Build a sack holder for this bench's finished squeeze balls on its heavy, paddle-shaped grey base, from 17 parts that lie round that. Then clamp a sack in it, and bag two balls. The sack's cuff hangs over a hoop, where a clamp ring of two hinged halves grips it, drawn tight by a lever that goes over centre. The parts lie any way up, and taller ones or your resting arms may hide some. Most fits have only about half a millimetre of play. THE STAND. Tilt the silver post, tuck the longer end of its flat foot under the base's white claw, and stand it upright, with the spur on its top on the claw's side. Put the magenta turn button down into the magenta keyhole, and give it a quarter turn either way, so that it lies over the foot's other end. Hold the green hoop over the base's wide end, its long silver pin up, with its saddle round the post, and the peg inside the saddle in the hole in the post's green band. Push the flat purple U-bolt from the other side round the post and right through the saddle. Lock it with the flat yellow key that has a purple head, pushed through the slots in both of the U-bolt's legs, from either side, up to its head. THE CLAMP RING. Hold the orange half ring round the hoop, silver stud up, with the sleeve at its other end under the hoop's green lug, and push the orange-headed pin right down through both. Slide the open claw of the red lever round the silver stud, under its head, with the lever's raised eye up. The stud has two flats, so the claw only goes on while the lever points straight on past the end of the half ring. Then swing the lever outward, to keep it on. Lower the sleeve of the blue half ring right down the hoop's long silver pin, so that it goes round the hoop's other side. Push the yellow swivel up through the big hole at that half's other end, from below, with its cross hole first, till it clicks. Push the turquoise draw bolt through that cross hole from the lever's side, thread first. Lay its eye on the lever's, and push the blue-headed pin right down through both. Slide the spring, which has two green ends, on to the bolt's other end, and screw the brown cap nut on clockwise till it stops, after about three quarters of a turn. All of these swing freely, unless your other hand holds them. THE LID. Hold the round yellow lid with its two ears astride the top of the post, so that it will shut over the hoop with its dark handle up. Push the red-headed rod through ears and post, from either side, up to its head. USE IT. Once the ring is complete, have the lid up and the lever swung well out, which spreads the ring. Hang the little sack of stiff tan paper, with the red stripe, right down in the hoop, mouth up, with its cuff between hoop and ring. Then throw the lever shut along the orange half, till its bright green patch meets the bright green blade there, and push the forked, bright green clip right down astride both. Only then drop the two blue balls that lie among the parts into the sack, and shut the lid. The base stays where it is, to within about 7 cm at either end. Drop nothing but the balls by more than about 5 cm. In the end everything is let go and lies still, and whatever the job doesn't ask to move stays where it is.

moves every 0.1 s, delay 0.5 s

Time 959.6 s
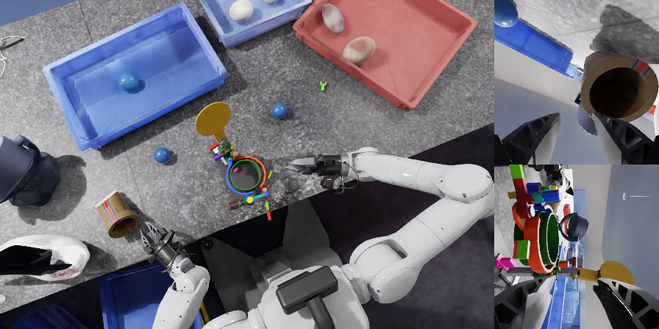C576 R530760312400503500497400504044e633696279 L405789263427510568443547432031e431737158

L496500498
L498501499
hold
hold
